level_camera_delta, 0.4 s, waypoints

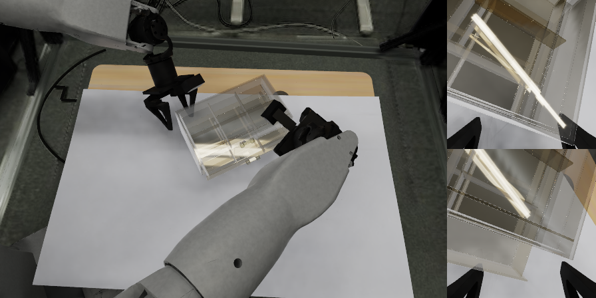R 151 661 319, -10 85 51, 64 -34 69, 72. L -117 674 374, 25 73 -63, -63 -37 -68, 71. Camera 726, -1 92 40, 100 2 0

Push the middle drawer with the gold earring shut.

R479498530501500501501 L500500500500500500501
